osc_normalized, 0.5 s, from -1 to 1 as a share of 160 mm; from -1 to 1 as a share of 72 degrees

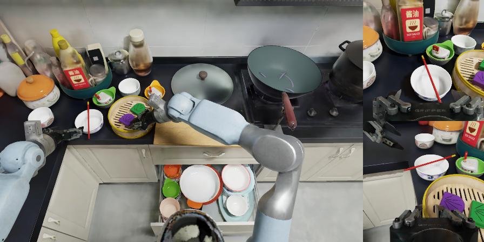R 536 239 104, 16 76 -64, 98 -21 0, 27. L 503 472 140, 78 1 -63, 1 -100 0, 99. Camera 2 18 891, 58 0 -82, 0 -100 0

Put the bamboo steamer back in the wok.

[-0.009, 0.154, 0.008, 0.004, 0.000, -0.013, 0.47, -0.098, 0.059, 0.098, -0.002, -0.008, -0.053, -0.93]
